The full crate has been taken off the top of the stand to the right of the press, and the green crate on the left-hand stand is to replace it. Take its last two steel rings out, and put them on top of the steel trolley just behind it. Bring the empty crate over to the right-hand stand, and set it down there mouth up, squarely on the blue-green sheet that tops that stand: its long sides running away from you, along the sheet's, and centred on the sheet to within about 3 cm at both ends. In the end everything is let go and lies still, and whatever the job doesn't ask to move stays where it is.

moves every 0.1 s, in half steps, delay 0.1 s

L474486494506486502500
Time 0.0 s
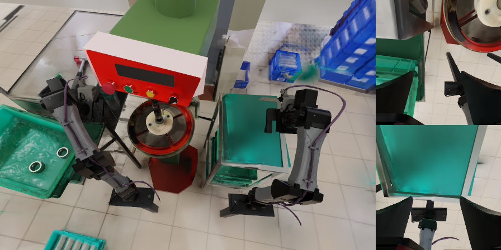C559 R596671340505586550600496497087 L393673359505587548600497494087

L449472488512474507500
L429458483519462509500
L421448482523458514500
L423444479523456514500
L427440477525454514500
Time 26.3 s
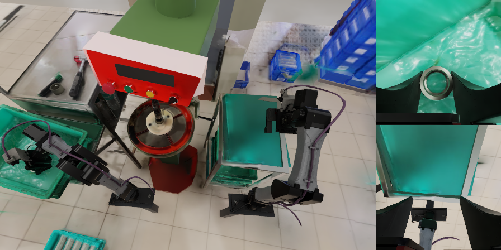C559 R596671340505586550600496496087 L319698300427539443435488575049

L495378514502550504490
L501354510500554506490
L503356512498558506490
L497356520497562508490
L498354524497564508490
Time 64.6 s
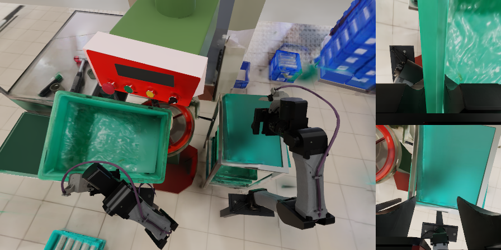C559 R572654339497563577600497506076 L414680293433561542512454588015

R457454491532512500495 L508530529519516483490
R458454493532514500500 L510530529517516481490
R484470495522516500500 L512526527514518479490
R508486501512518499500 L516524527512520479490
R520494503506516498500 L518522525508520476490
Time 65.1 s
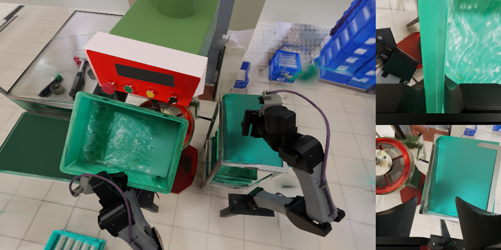C559 R561645337497547588600497505070 L426688298459562567526437573015

R514496501504510498500 L520522523506522476490
R508498501504506500500 L523520522504524476490
R506498500 L525520520502526478490
R504500498 L525518516499528480490
R504500498 L523516512495530484490
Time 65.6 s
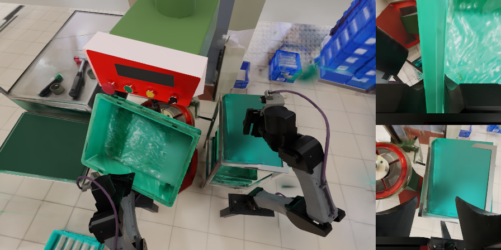C559 R562644338499546589600497502070 L438694299492563577530427562014

R504500498 L519512509493532489490
R504500498 L518512507490536495490
R504500498 L511512509486538503490
R504500498 L507510511485540509490
R504500500 L501508520483540517490
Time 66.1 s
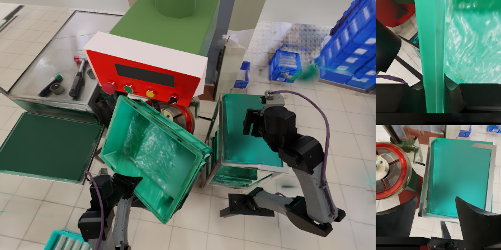C559 R562644338500546589600497502070 L446696296520565574538425555015

L498508532482540523490
L495506548484540531490
L494504562491540537490
L497504574497540546490
L498504582503540548490
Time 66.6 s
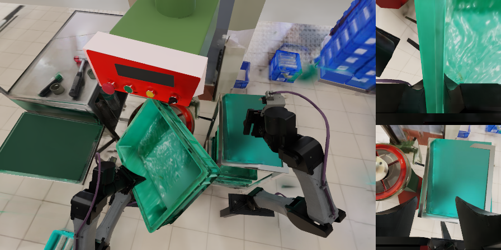C559 R562644338501546589600497501070 L451696297539574555557434548015

L509500595508540551490
L519494604516540551490
L531486606523538548490
L537480605527534542490
L533478599530528536490
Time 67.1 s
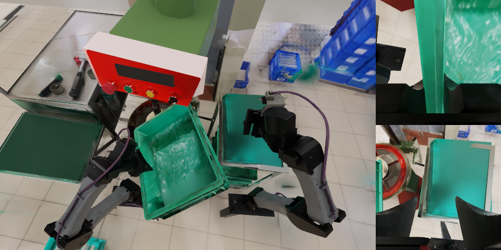C559 R562645338501546589600497501070 L458697309536585539582451531015

L537480599530524532490
L541478597532524530490
L551476602534526528490
L534478583530518524490
L538482581531518522490
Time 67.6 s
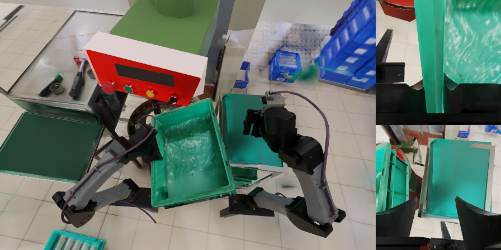C559 R562645338501546589600497501070 L470696321531587538591462513015

L544484581531518522490
L562484593530520524490
L548484582529516520490
L545486577529514518490
L541484573531512518490
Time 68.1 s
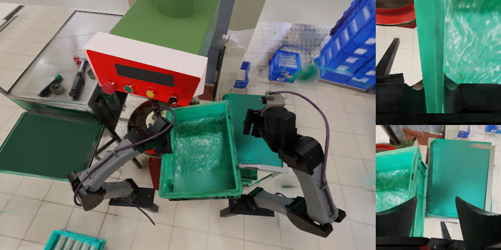C559 R562644338501546589600497501070 L481697329529588537595469500015

L545484573531512516490
L541484571529510514490
L530484564527508514490
L524482562527506512490
L520482560527504510490
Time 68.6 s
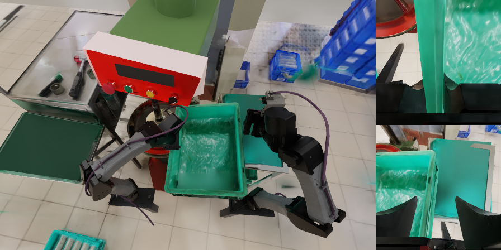C559 R562644338501546589600497501070 L489697335527588538596474492015

L518480557529504510490
L516478555529506510490
L512478553529504510490
L505480546526502508490
L495482542522498506490
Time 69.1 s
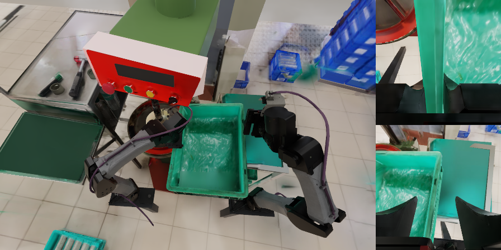C559 R562644338501546589600497501070 L492697337527588539596475488015

L493482540522496506490
L495482538522496506490
L495482538522496506490
L495482538522496506490
L495482538522496506490
L495482538522496506490
L493482538520496505490
L492484531518496505490
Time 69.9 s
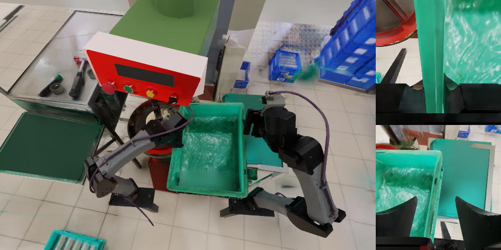C559 R562644338501546589600497501070 L492697338527587542596476488015

L494488524512498505490
L495492518510498505490
L495492518510498505490
L495492518508498503490
L495492518508496503490
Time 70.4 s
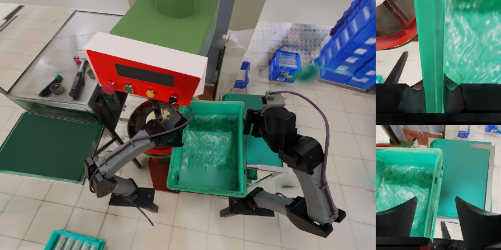C559 R562644338501546589600497501070 L492696339527586544596477486015

L495492516508496503490
L495492516508496503490
L497492516508496503490
L495492518508496503490
L495492516508496503490
L497492516508496503490
R489520479489504507500 L495492516508496503490
R479542460481510515500 L497492516508496503490
R477544456481512517500 L497492518508496503490
R475546456482516523500 L495492516508496503490
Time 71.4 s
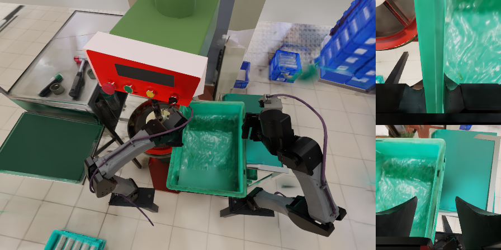C559 R560649333500552585600499501070 L492696339527586544596477486015

R475548452480520525500 L495492516508496503490
R477544456482520525500 L497492516508496503490
R480550467477520518500 L497492516508496503490
R486562471467518512500 L495492516508496503490
R493568483460512501500 L495492516508496503490
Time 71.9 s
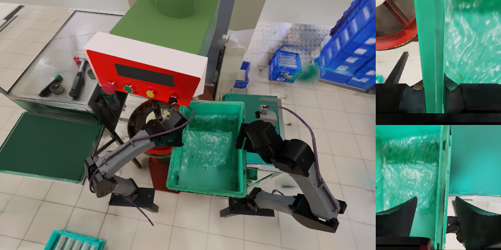C559 R556659324502565576599509491070 L492696339527586544596477486015

R492572495456506495500 L495492516508496503490
R498572504455500489500 L495492516508496503490
R502572502457496489500 L495494516508496503490
R504570500457492487500 L497494516508496503490
R504564498455490485500 L497494514506496502490
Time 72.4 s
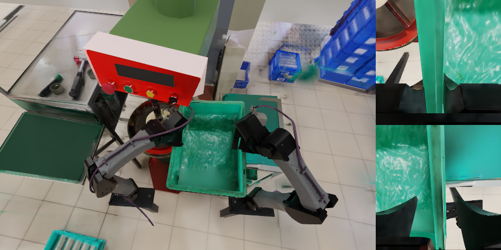C559 R557673324510582557598501483070 L491696340526585545596478486015

R502548498465490487500 L497494510
R500542498476492492500 L499496510
R504536496484494497500 L497498508
R504532496488496497500 L497500508
R504524496490496499500 L497500508
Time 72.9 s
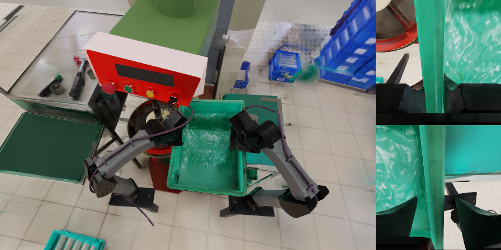C559 R558682323514590542599491486070 L491695341526585546597478486015

R502514498494496500500 L497500508
R502506498496496500500 L497500508
R502502498496496500460 L497500508
R502500498496496500460 L498500506
R502500498498498500460 L498502506
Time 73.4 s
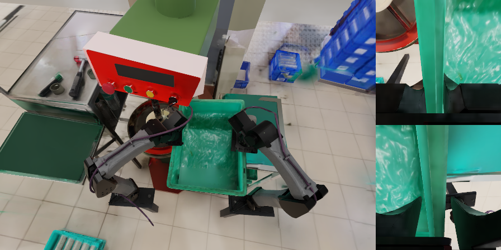C559 R558684323515591540599490487043 L491694341526585547597478487015

R502500498498498502468 L500504504
R502500498498498502476 L500504502
R500500498498498502486 L498506502
R500500498498500502486 L498506502
R500500498498500502486 L498506502
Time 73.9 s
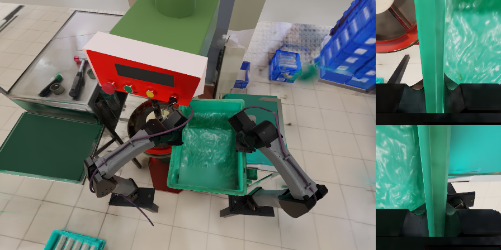C559 R559685323515591540599489488014 L491694341526584547597478487015

R498498498500500504490 L496510498498500504490
R496496500503500508490 L496516496496502504490
R496496500503502508490 L494518494496502506490
R494494500503502510490 L495522490494502506490
R494490500505502514490 L493528485489504507490
R492488497505502514490 L493530485489504507490
R494488498503502514490 L493530485489504507490
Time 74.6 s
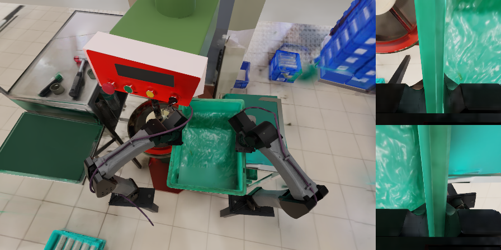C559 R558685323514590540599490488014 L491694342525584548597479486015

R494486498505502512490 L493528483489504507490
R494486498505502512490 L493528483489504507490
R494486498505502512490 L493528483489504507490
R494484498505502512490 L493528483489504507490
R494484498505502512490 L493528483489504507490
R494484498505502512490 L493528485489504507490
R494484498505502512490 L495526486490504505490
R494484498505502512490 L495526486492504505490
R494484500505502512490 L495526488492504505490
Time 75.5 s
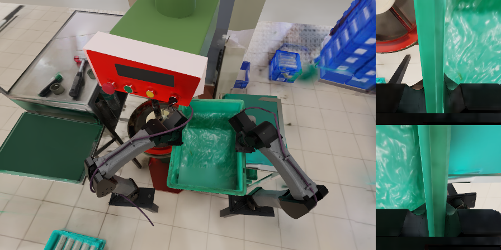C559 R558686323514591540599490488014 L491694342525585547597479486015

R494484500505502512490 L495524488492504505490
R494484498505502510490 L493524487492504505490
R494484498505502510490 L493524487492504505490
R494482500507502511490 L493524487492502505490
R494482500507502511490 L493524487492502505490
R494484500507502511490 L493524487492502505490
R494484500507502511490 L493524487492502505490
R494484498505502510490 L493524487492502505490
R494484500505502510490 L493524489494502506490
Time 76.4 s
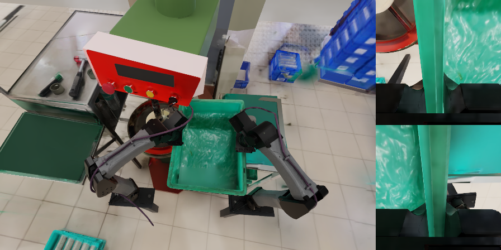C559 R558686323513591539599491489014 L491695341525585547597479486015

R494482500507504511490 L493520491494502506490
R492482501509504511490 L490516495497502508490
R492482503509504513490 L490512497499504508490
R492482503509504513490 L490512497499504508490
R492482503509504511490 L490512497499502508490
R492482503509504511490 L490512497499502508490
R492482503509504511490 L490514497499502508490
R492482503509504511490 L490512497499502508490
R492482503509504513490 L490512497499502508490
R492482503509504511490 L490512497499502508490
R492484503507504511490 L490514497499504508490
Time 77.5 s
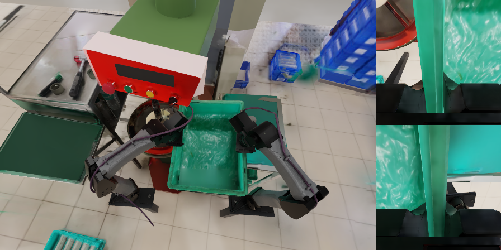C559 R559686323513591539599491489015 L492696340526586544597477487015

R492484503507504511490 L490512499499504508490
R492484503507504511490 L490512499499504508490
R492484503507504511490 L490512499499504508490
R492484503507504511490 L490512499499504508490
R492484503507504511490 L490512499499504508490
R492486503505502508490 L490512499499502508490
R492488501505502508490 L488512499499502508490
R492490503504502506490 L488512501499502508490
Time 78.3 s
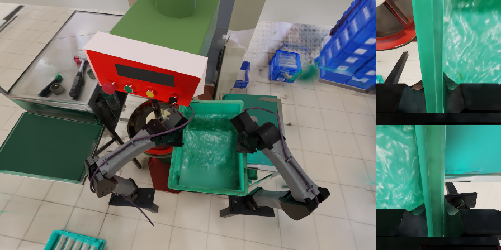C559 R559685323512591540599492488017 L492696340526586544596477487015

R492490503504502506490 L490512501501502508490
R492490503504502506490 L490512501501502508490
R492490503504502506490 L488512501501502508490
R492490503504502506490 L488512501501502508540
R492490503504502506490 L490510501501502508540
R492490503504502506490 L486510505503500510540
R492490501 L479512515507496515518
R494492502 L477512518509496515512
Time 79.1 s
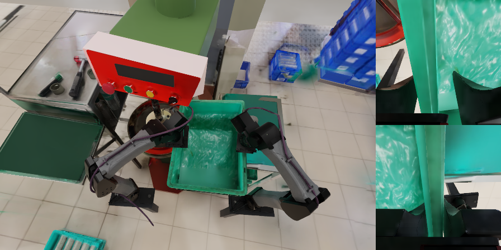C559 R559685323512591541599494486017 L494696337531587539595473485062

R494494502 L477512518511496517500
R494494500 L475512520511494517500
R494494500 L474512522511494517500
R494494500 L474512522511494517500
R494494500 L474512522511494517500
R494494500 L474512522513494517500
R494494500 L472512522513494517500
R494494500 L475512520511494517500
R494496500 L475512520511494517500
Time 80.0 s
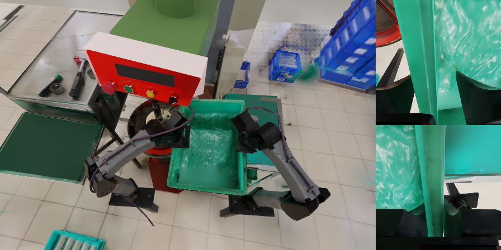C559 R558684323511590541599494486017 L494696337532587538595472485069

R494498500 L474514522511494517500
R496500498 L474514522511494517500
R496500498 L475514520511494517500
R496500498 L475514520511494517500
R496500498 L475514520511494517500
R496500498 L474514522511494517500
R496500498 L475514520511494517500
R496500498 L475514520511494517500
R496500498 L477514520511494517500
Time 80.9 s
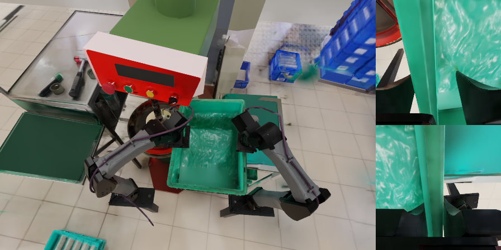C559 R558684323511590542599495486018 L494696337532587539595472485069

L477514520511494517500
L477514518509496517500
L477514518509496517500
L477514518509496517500
L477514518509494517500
L477514518509494517500
L479514519509494515500
L479512519509494515500
L479512519509494515500
L479512519509494515500
L470494498511494515500
L462474475511494515500
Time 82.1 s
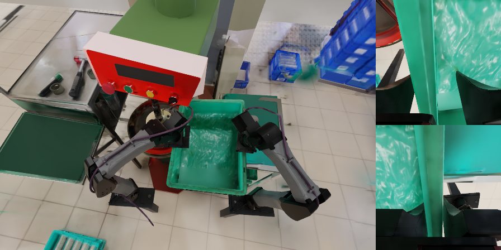C559 R558684323510591541599495486019 L493696337530587539595474485069

L462462465513494513500
R504500502 L470444464516492505500
R506504504 L474432466518490501500
R508506505500500494490 L476434472518488501500
R508506505500500494490 L476434470518488499500
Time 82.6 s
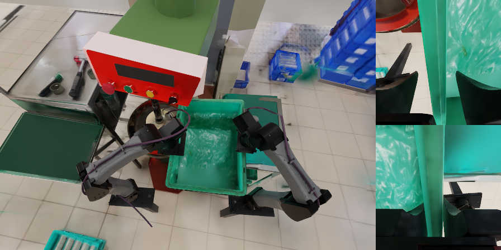C559 R557683323507591542599498487019 L487690325525589539597480483069

R508506505498500494490 L476434468518488499500
R508508503499500492490 L478438470516488499500
R508508503499500492490 L466440476518488495500
R508508503499500492490 L449446478521486493500
R510508503499502492490 L449454486521488493500
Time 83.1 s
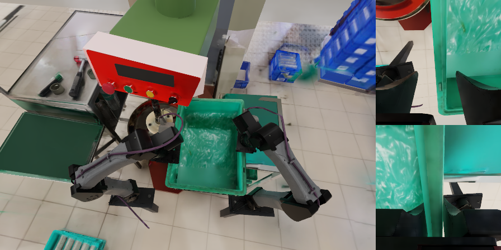C559 R557683323507590542599499487019 L481680314524588541597481483069

R510508503499502492490 L438462500521488489500
R510506503499502492490 L427476511521490489500
R510508503499502492490 L415490510519492493500
R510508503499502492490 L409498512518494497500
R510506503499502492490 L409504510516498499500
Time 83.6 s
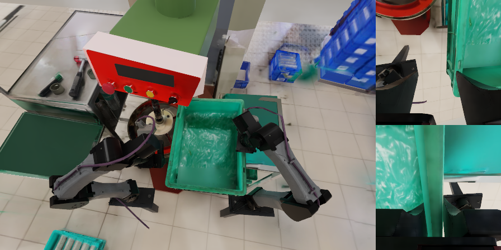C559 R557683323507590542599499487019 L467673311532581549595471486069

R510506503499502492490 L411504506514500499500
R517506511498500494490 L446506502510506503500
R525504518498498496490 L478506500505510508500
R532502528498496500490 L498508504501510510500
R536500535498494502490 L499508510501504508500
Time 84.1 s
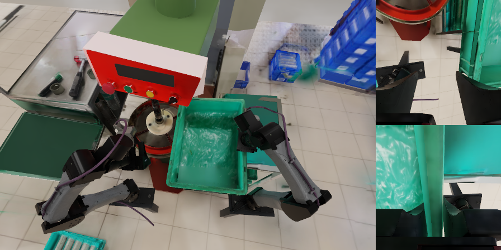C559 R558683324506591542599499487019 L455672310536576554593466486069

R543498543498488506490 L497506512503502508500
R547498549495482508490 L497506512503500508500
R548502556495478512490 L497506512503500508500
R546508557491474513490 L497506512503498508500
R546518557489472513490 L497506512503498508500
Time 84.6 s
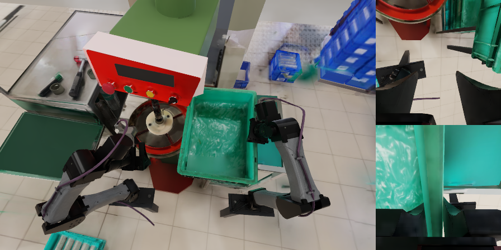C559 R572678336502588547599505486019 L455673310536576553593467485069

R546524553489472515490 L497504512503498508500
R525526538491474515490 L495504514503498508500
R526528536491476517490 L495504514503498508500
R528530536490476521490 L497504512503498508500
R524530536490478523490 L497504512503498508500
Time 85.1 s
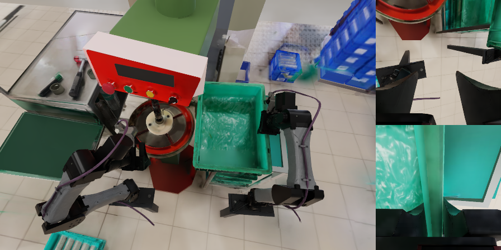C559 R584679344499588547599506491019 L455673310537576553593467484069

R532536536492480522490 L497504514503496508500
R536540537492480524490 L495504514503496508500
R532542532492480524490 L495504514503496508500
R536544535492482524490 L495504514503496508500
R536546535492482526490 L495504514503496508500
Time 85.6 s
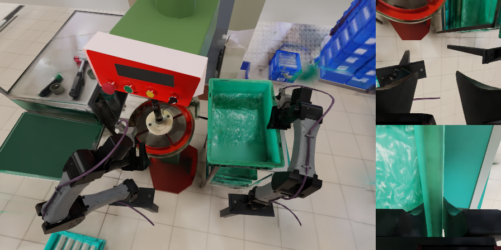C559 R598681351496587548599508494019 L455673310537576553593467484069

R532546532494482528490 L495504514503496508500
R536548535494484528490 L495504514503496508500
R534546532494484528490 L497504512502496506500
R528546530496484530490 L498502506
R505542518494486530490
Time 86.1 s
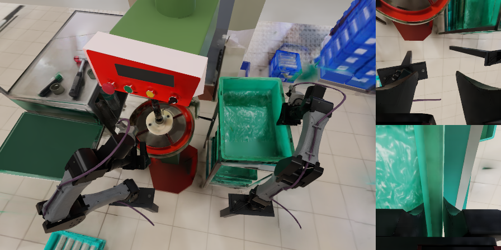C559 R615685359495587550600508496019 L455673311534577554594470485069

R495542514494486530490
R489538515494484532490
R491538513494486532490
R491542509494488532490
R486542505492490531490
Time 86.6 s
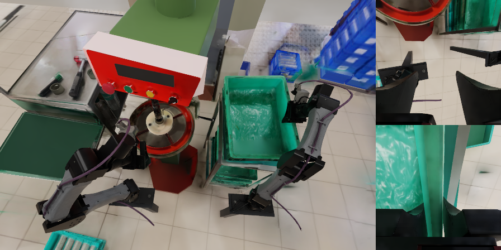C559 R621686363494586551600508499019 L454673312533577555594470485069

R482542505492490531490
R478540504492490533490
R476540504492492533490
R476542502492492533490
R474540502492492533490
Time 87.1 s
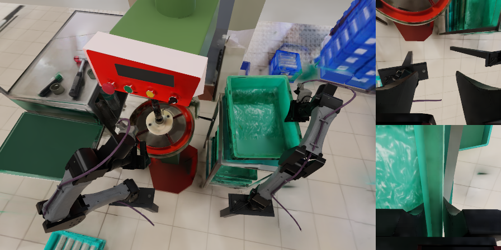C559 R625686364493586551600508500019 L454673312533577555594470485069

R470540500492492533490
R466538498492492533490
R462538495492492533490
R460538495492492533490
R460538495490492533490
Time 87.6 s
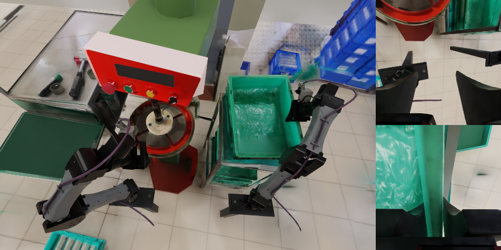C559 R626687365493585551600508500019 L454673312533577555594470485069

R462538495490494531490
R462538495490494531490
R462540495490494531490
R462540495490494531490
R462540495490494531490
R462540495490494531490
R462540495490494531490
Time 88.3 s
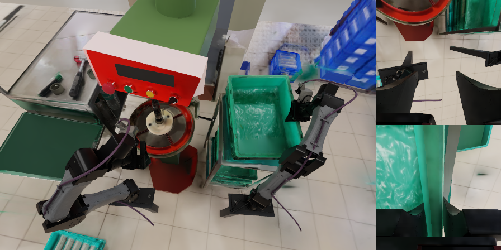C559 R626687365492586551600509500019 L454673312533577555594470485069

R464536495492494530490
R470526498496494526490
R474516500499496520490
R476512498499496518490
R476512498499496516490
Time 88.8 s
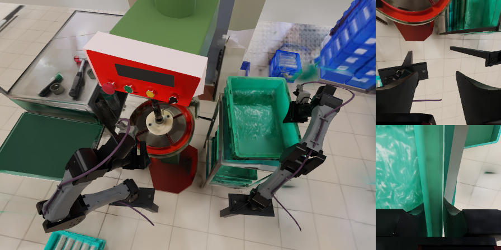C559 R624690365487587548599515501019 L454673312533577555594470485069

R478512498499496516490
R478512498499496516490
R478510498499496516490
R478512498499496516490
R478510498499496516490
R478510498499496516490
R478510498499496516490
R478510498501496514490
R478508500501496514490
R478508498501496514490
R478506498501496514490
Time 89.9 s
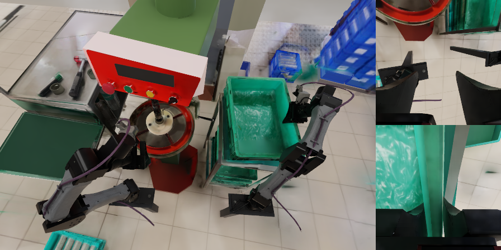C559 R624690364486587548599516501019 L454673312533577555594470485069

R478506498501496514490
R478506498501496514490
R478506498501496514490
R478506498501496514490
R480506499501498514490
R484504499501498510490
R490500499500498506490
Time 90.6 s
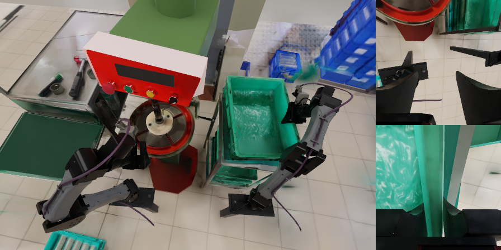C559 R622691364482586547598520502019 L454673312533577555594470485069

R494498500
R496498500
R496496502
R496498502
R496496502
R506512500504502496490
R514526501505504490490
R518534495505504486490
R517518483505506482490
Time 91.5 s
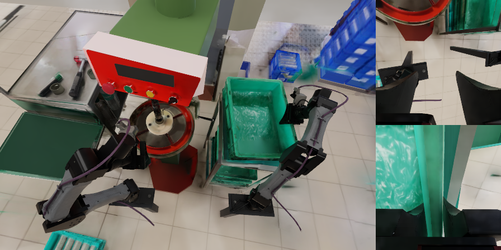C559 R623697367481585548598520503019 L454673312533577555594470485069

R514498479505508484490
R509498481501508488490
R509504489499506492490
R509508493498504494490
R509512493497506488490
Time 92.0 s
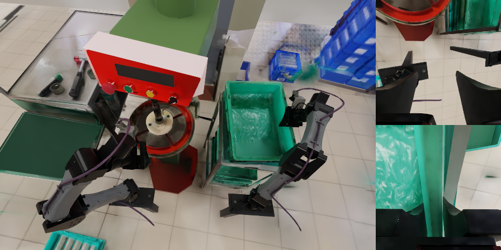C559 R624700366486585551599515502019 L454673312533577555594470485069

R508518495497506482490
R510524495496506478490
R515528493492508475490
R515528491489506479490
R517528491487506483490
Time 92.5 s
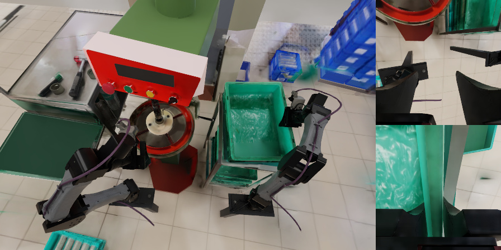C559 R624700366492583555600509500019 L454673312533577555594470485069

R517528491487506487490
R517528491487506487490
R517528491487506487490
R517528491487506487490
R517528491487506487490
R517528491487506487490
R517528491487506487490
R517528491487504489490
R517528491489504491490
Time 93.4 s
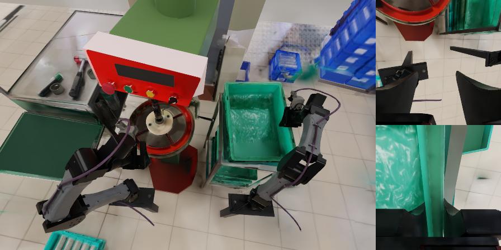C559 R625700366495583555600506500017 L454673312533577555594470485069

R517526491489504491490
R515528491489504491490
R515526491488504493490
R515526491488504493490
R515526491488504493490
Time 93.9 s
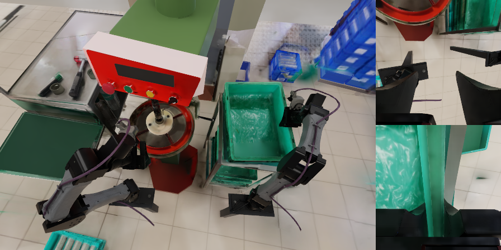C559 R625700366496583555600505500016 L454673312533577555594470485069

R525538484483502489490
R536548474477500482490
R534548476477500482540
R534548476477500482540
R536544476477500482540
R540538479479498478520
R542538479480498477515
R544538477480498477506
